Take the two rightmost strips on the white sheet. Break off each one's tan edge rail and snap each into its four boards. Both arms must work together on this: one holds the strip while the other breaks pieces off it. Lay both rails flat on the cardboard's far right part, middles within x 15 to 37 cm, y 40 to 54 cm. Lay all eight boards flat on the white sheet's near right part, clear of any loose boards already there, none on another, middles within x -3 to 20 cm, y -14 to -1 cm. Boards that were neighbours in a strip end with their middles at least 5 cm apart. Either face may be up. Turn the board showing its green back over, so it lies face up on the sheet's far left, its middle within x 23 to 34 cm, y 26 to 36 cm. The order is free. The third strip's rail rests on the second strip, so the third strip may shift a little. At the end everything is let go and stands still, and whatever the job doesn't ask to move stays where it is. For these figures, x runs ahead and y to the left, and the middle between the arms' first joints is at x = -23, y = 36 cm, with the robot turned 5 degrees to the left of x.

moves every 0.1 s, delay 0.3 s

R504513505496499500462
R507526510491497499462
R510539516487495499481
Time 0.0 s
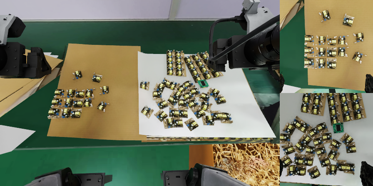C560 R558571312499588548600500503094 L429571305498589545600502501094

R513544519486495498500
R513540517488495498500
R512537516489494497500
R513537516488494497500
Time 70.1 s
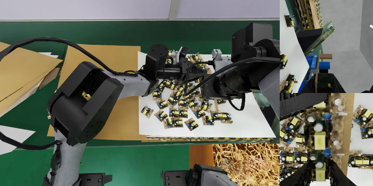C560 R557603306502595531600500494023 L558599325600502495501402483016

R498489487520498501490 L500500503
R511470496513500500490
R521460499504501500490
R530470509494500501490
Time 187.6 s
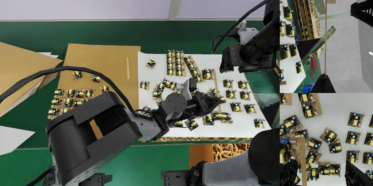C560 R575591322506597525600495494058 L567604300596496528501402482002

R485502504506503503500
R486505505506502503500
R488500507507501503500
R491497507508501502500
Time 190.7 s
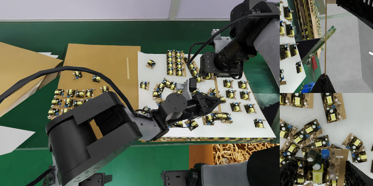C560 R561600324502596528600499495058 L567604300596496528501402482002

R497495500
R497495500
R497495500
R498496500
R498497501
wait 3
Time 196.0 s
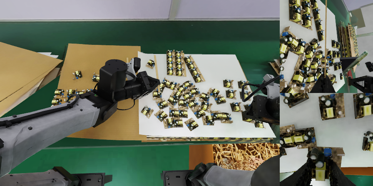C560 R595615290497599516597507476023 L515604320582534546545412486002

R508515493495499499490 L464503512497504512499
R505512491495499500490 L464505513497504512499
R504512489495499500490 L465507514496504511499
R503513489495499501490 L466512514495504511499
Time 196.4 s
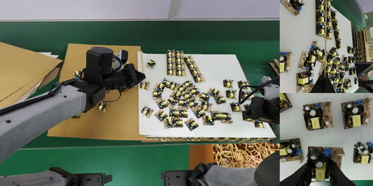C560 R599620292502598517597503477023 L502606327574547548558419490002

R503513489495499501490 L466519514492504510499
R502513489494499501490 L466522513491504510499
R501513489494499501490 L466521513492504509499
R501513488494499502490 L467520513492505508499
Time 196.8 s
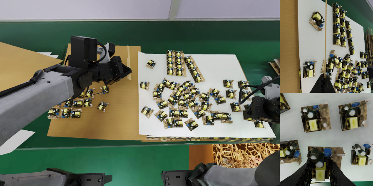C560 R600620293503598518597502477023 L488606333567556549567426492002

R501513488494499502490 L469520513492505506499
R501513489494499502490 L474519512493505505499
R501513489494499502490 L481517508493505503499
R501513489494499502490 L491518506495505501499
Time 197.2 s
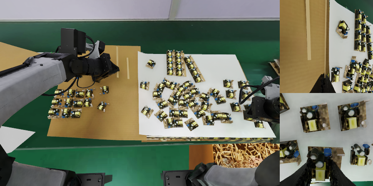C560 R600620293503598518597501477023 L476610340560565546575433497002

R501513489494499502490 L498518507496504499499
R501513489494499502490 L501518507496504498499
R500511489495499501490 L502515508497503498499
R499508492496500501490 L502510509499503498499
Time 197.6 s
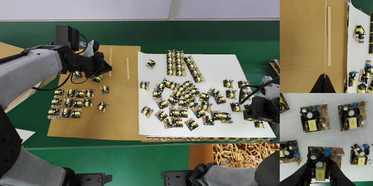C560 R600620293503598518597501477023 L468615343557570543578438499002

R499503496 L502508510499502498499
R500501498 L502508511500502498499
L501508512500502497499
L501508512
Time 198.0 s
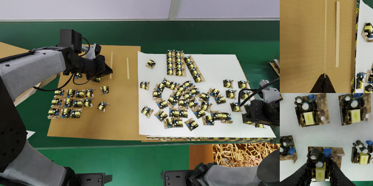C560 R600622290501599514597502477023 L468620344557572540579438500002

L501505512501502498499
L502501511502502497499
L503499511502502497499
L503499510502501497499
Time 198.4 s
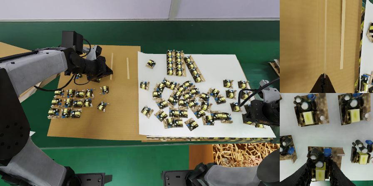C560 R600622290502599514597502477023 L468622344557573538579438501002

L503499510502501497499
L502500509502501497499
L502500509501501497499
L503500508501501497499
L503501508501501497499
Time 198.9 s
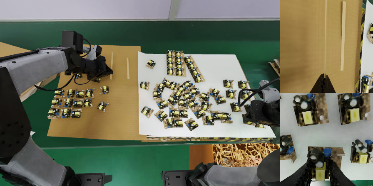C560 R600623290502599513597501477023 L468622345557573539579439500002

L503501508501501497499
L502501508501501497499
L502501507501501497499
L503501507501501497499
L503501507501501497499
L503501507501501497499
L502501507500501497499
L502501507500501497499
L503501506
L502500506
L502500506
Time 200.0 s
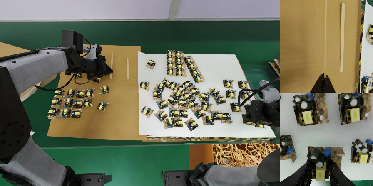C560 R600623290502599513597501477023 L468622346557572539579438500002

L502500506
L502500506
L502500506
L502499505
L501499503
L501498502
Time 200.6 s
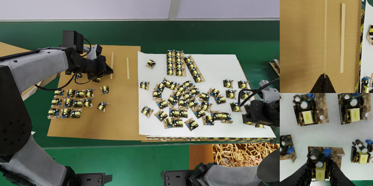C560 R600623290502599513597501477023 L468623346557572539579438500002

hold
hold
hold
R499504500 L500504501
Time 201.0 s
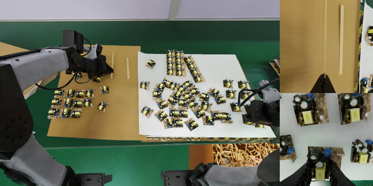C560 R600623290502599513597501477023 L468623347559571539577437499002

R498509499 L500509501
R498512500 L500514500
R500511502 L500517498
R502508503 L500518496
R502506504 L500519493
R502506504 L500519493
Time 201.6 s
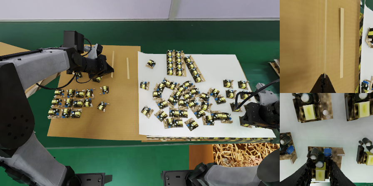C560 R599626289500599512597503477023 L469624349559570540577437498002

R502506504 L500519492
R502507503 L500519492
R501506503 L500519491
R501503503 L500516492
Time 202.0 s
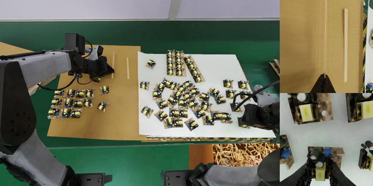C560 R599628289500599512597502477023 L469626349559570541577437497002

R501501503 L500513492
R501501503 L500511492
R501501503 L500511491
R501501503 L500511491497500500499
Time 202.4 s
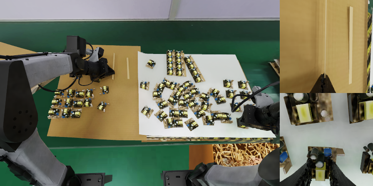C560 R599630289500599512597502477023 L469628349559570541577436497002

R501501503 L500509492
R502501503 L500507494
R502501502 L499507494
R502501502 L499507494
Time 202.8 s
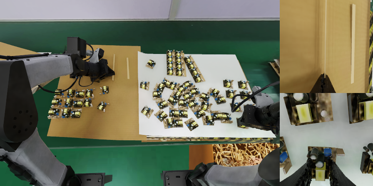C560 R599630289500599512597502477023 L469629349559570540577436498002

R501501502 L500506495
R501501502 L500505496
R501501502 L501504496
R501501501 L501504496
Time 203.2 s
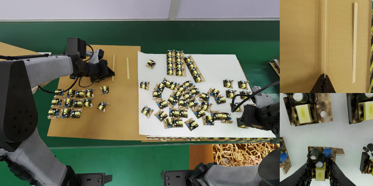C560 R599630289501599512597502477023 L468630348559570540577436498002

R501501501 L500505496
R501501501 L500505496
L500505496
L501505496
L501504496
L501504496
L500503497
L500503497
L501503497
L501503497
L500503497
L500503497
R500486501501500500521 L500503497499500500514
R500471501501500500521 L500503497499500500507
R500457501501500500518 L500504497
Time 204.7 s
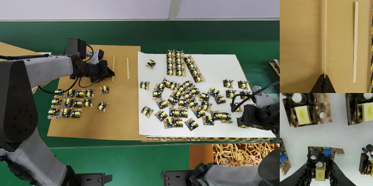C560 R600630289501599513597502477023 L468630348559570540577436498002

R495446503504503498500 L494506494498499503500
R486443499506506498500 L490505492498499503500
R479445495506508499500 L488504491498499503500
R473441497510512498500 L483488487498499503500
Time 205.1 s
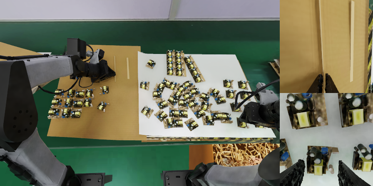C560 R601625291503599514597501477042 L469630348561569540576435497006

R468438500514515497500 L478473483498499503500
R466439500515517497500 L479458481500499509500
R467440500516518498500 L485444482504499515500
R477457500512514500500 L493441486508500521500
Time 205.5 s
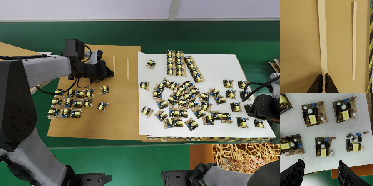C560 R598611291509597520595498469042 L467630347561569540575434498006

R485475498507509501500 L494446488509500524500
R491486498503505502500 L495455487507499526500
R493488499502503501500 L492461486506498527500
R493488499 L491470488504498521500
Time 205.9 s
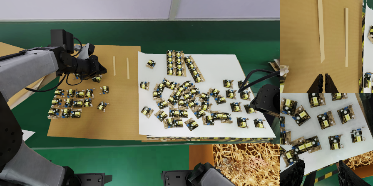C560 R591597291517594531590499456042 L462617344553573544582443497006

R494487499 L490469489505497520500
R495487499 L489469490506497519500
R495487499 L491467491506498518500
R495487499 L492467492507498516500
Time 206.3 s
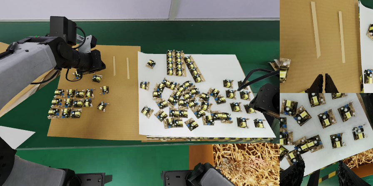C560 R590597291516594531588500453042 L462609342539579547591459494006

R495487499 L492468493506498514500
R495487499 L492472492506498513500
R495487499 L493471493506498512500
R496488500 L493470493506499512500
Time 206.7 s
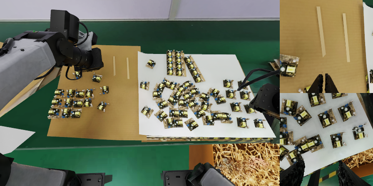C560 R590597291516594531588501452042 L461605341528582550596471494006

R497491499 L494469493506499512500
R498494499 L494469493506499511500
R499497499 L494473493505499509500
R499497500 L494475493505498507500
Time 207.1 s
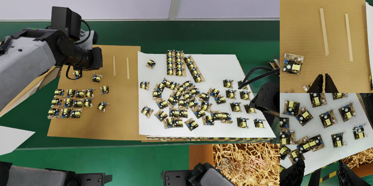C560 R589595291516594531588501453042 L461603340522583551597478493006

R500497500 L494477494505499506500
R500496500 L495477494505499505500
R500497500 L496478494504499505500
R500496500 L496478494504499505500
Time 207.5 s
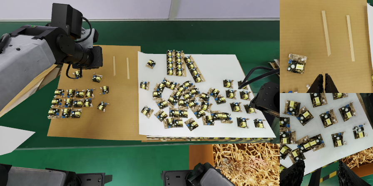C560 R589595291516594531588501452042 L461601340519583552598482493006

R500497500 L496478494504499505500
R500497500 L496478495505499505500
R500497500 L496477495505499505500
R500497500 L497477495505499505500
R500497500 L497477495505499504500
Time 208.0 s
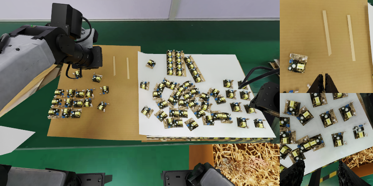C560 R589595291516594531588501452042 L460601339518583552598483493006

R500497500 L497477495505499504500
R500497500 L497477495505499504500
R500498501 L497477495505499504500
L497477495505499504500
L497477495505499504500
L497480496504499504500
L498487498503500503500
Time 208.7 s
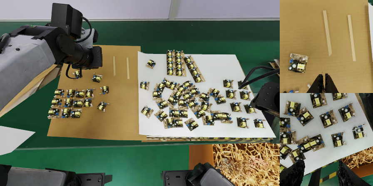C560 R589594291517593532588500452042 L460601339518583553598483493006

L498497498
L498504498
L499504498
L499504498
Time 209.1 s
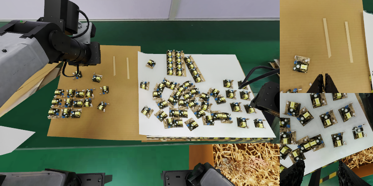C560 R589594291517593532588500452042 L460595339516581557599486493006

L499504498
L499504498
L499504498
L499504498498500501537
L499503498498500501537
L500503499499500501518
L500502500
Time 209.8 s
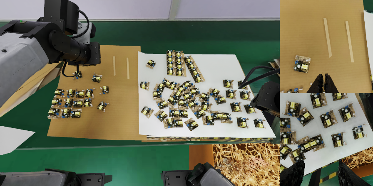C560 R589594291517593532588500453042 L460595339515581557599486493006

hold
hold
hold
hold
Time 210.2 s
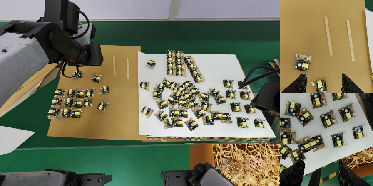C560 R589594291517593532588500452042 L459595338515581556599487493042

hold
hold
hold
hold
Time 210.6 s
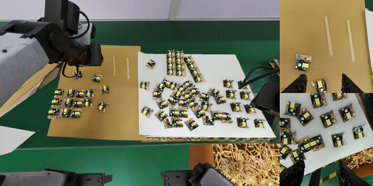C560 R589594291517593532588500452042 L460595338514581556599487493042

hold
hold
hold
hold
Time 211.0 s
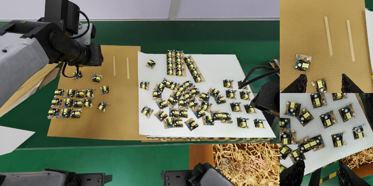C560 R589594291517593532588500452042 L460595338514581556599487493042

hold
hold
hold
hold
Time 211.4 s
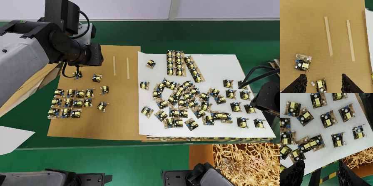C560 R589594291517593532588500452042 L460595338514581556599487493042

hold
hold
hold
hold
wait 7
done
